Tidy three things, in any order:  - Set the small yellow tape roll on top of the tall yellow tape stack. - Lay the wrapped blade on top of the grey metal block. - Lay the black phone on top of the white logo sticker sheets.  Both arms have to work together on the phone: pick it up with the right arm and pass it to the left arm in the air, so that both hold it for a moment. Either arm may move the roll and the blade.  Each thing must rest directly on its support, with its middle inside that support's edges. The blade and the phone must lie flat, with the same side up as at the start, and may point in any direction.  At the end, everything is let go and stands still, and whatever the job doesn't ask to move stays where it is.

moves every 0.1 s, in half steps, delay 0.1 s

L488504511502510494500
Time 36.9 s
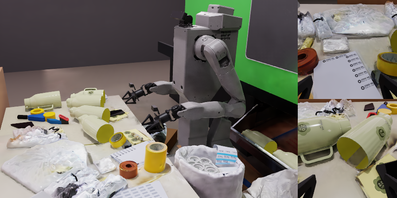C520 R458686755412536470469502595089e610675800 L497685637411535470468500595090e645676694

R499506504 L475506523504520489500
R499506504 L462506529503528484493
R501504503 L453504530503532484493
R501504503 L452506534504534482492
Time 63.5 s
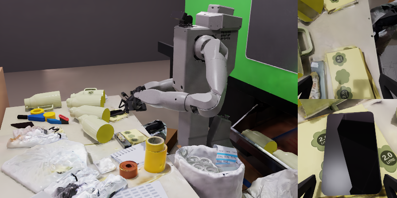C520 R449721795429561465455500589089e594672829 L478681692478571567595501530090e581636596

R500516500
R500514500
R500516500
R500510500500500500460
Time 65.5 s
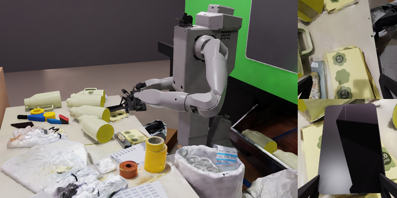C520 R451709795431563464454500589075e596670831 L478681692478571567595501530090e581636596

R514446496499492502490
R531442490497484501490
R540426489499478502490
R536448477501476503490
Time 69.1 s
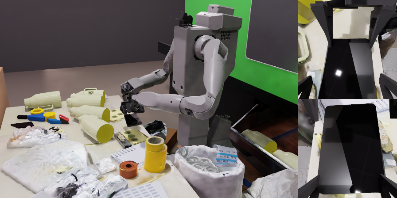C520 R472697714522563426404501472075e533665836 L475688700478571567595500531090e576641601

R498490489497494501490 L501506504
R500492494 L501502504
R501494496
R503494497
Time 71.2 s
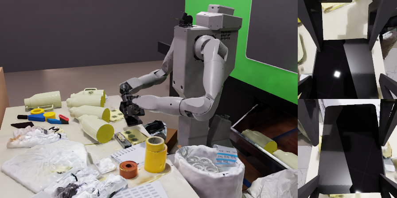C520 R472696712524563426405500469075e531665834 L475695702478571567595501530090e576644604

L497512501
L499514502
L499514502
L500510500501500498460
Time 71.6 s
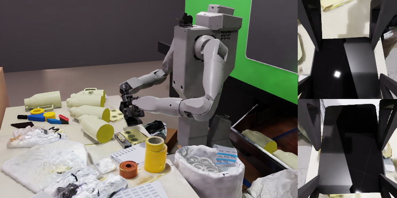C520 R472696712524563426405500469075e531665834 L475697703478571567595501530090e576645604

L499504497500500500460
L499500497500500500460
L499498497500500500460
L499500497500500500460
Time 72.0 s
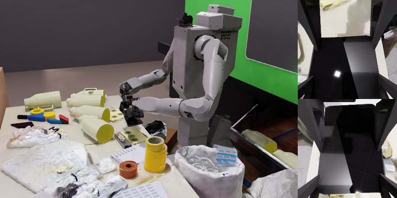C520 R472696712524563426405501469075e531665834 L475698703478571567595501530080e576645605

hold
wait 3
R500500500498500499516
R500500500500500500516
R500500500500500500515
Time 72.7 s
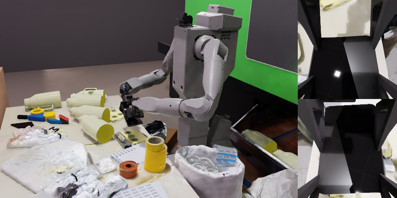C520 R472695712525561425405500469085e531665834 L475698703478571567595501530080e576645605

R499506504 L501496503
R499506504 L499496502
R501506503 L501496503
R501504503 L501496503
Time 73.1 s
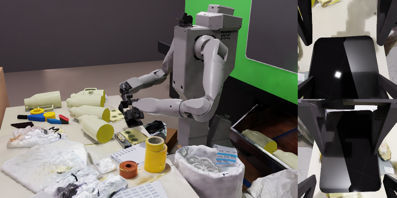C520 R472695712524562425405500469088e531665834 L476700702479571567595500531080e576646605

L499496502
hold
R494498517 L504498482500496500490
R489496532 L510498461500490500490
R485492550 L512504441500478500490
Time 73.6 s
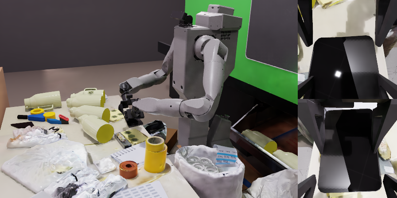C520 R471695714524562425405500469088e531664836 L476698701477570567595500532080e579645603

R485490560 L513512428498468499490
R490490564500512500500 L520520433499462496490
R493488563500522500500 L523520442501462496490
R505492563501528498500 L518518443501462498490
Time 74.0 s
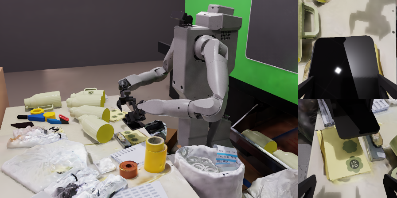C520 R467692724519562423403499475088e534661842 L476698688462571560585501553080e589644600

R510494561501528496500 L517516445501462498490
R515494560501530496500 L518518443499460496490e566512504
R510492561501530498500 L514516441499460497490e563514507
R510490561501530498500 L516518442501460498490
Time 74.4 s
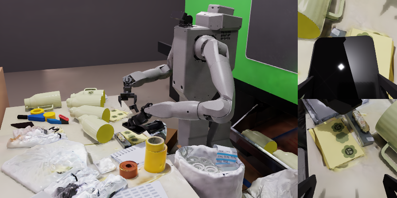C520 R466688737500561421400499499088e547658852 L477700674445571544563501577080e602645600

R512490562501532496500 L522522449501462496490
R515498537501518496500 L519518445501462498490
R515506512 L517516447501460498490
R510504497 L517518447501460498490
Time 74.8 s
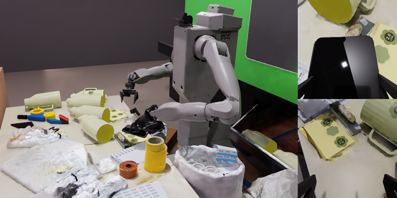C520 R467687745490562423401499513088e556656857 L479702662435571527539501592080e612648602

L514520448501462498490
L514522450501462498490
L510522453502462501490
L511528457502460501490
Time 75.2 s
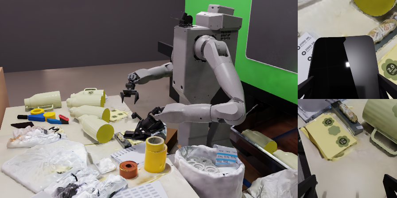C520 R467687745490562422401499513088e556656857 L480705649430571507511501599080e618651606

L511534457502460501490
L511546464503460499490
L509552467503460499490
L507552473502460501490
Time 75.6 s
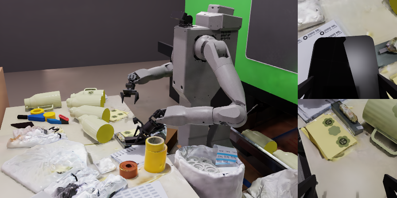C520 R467687745490562422401500513088e556656857 L482710641430571490487501599080e622657613

L505546480502464501490
L503532491502478501490
L499524502502492501490e504524536
L498524499e505518527
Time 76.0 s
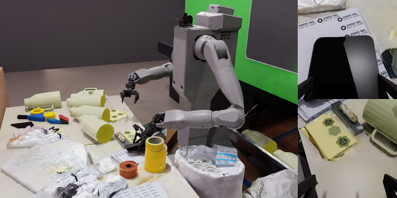C520 R467687745490562422401500512088e556656857 L483718638434572477467500594080e623664622

L502526494
L503528503
L502520501
L500516500
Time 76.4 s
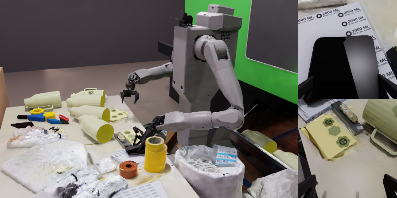C520 R467687745490562422401500512088e556656857 L483722637435572477466500594080e623666625

L498514499
L498518499e501510515
L498514499e502510518
L499510502500500500514
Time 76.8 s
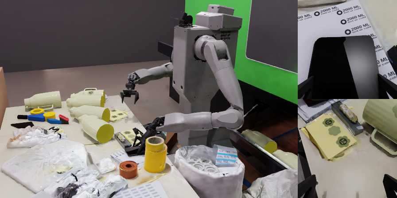C520 R467687745490562422401500512088e556656857 L482723637433571476466500594080e623667626

L504510501498500499511
L502506501498500499510
L502506501
L503506503
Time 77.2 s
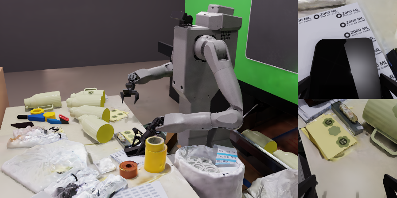C520 R467687745490562422401500512088e556656857 L482723637433570476466500594090e623667627

L504506501
L503506499
L502506501
L502504501
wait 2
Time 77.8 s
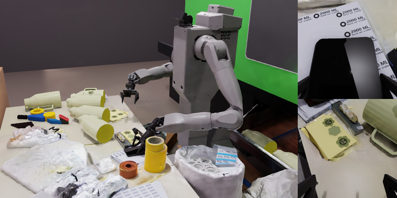C520 R467687745490562422401500512088e556656857 L482724637433570476466500594090e623667627

hold
L500466500
L500434500
L513400507
L526386509
L538382513e544494507
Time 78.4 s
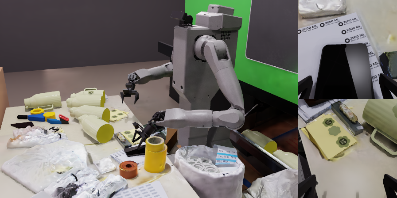C520 R467687745490562422401500512088e556656857 L484707637433570475465500594090e626666626

L550394520e549498517
L537444522
L515486522
L503506503
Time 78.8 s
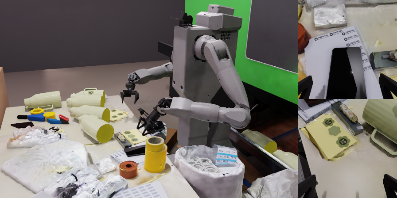C520 R467687745490562422401500512088e556656857 L491694640433570476467500594090e631665627

hold
hold
hold
hold
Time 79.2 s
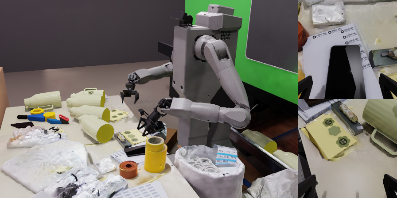C520 R467687745490562422401500512088e556656857 L491694640433570476466500594090e632665627

hold
hold
hold
hold
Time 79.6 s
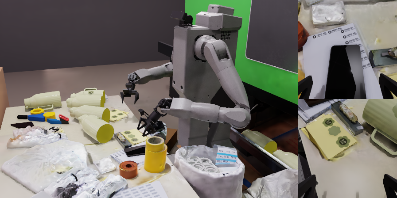C520 R467687745490562422401500512088e556656857 L491694640433570476466500594090e632665627

hold
hold
hold
hold
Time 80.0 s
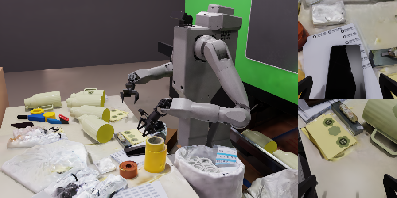C520 R467687745490562422401500512088e556656857 L491694640433570476466500594090e632665627

hold
hold
hold
hold
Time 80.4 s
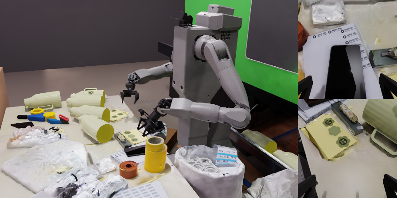C520 R467687745490562422401500512088e556656857 L491694640433570476466500594090e632665627

done
